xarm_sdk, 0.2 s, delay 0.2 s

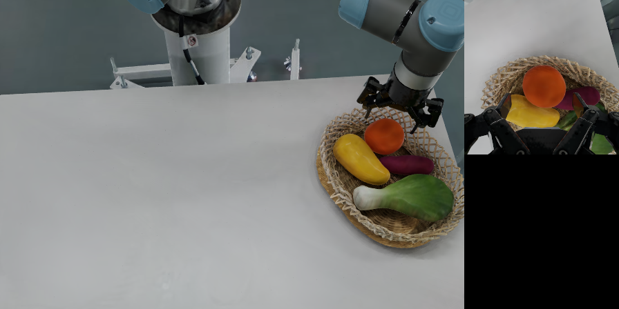R 243 548 100, -1 0 -100, 0 100 0, 88. Camera 855 461 973, -43 -18 -89, -39 92 0
arm.set_servo_cartesian([243.2, 548.1, 100.2, -179.8, -0.3, -179.9])
arm.set_gripper_position(849)

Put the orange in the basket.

arm.set_servo_cartesian([198.5, 573.5, 124.5, -179.9, 0.0, -175.1])
arm.set_gripper_position(850)
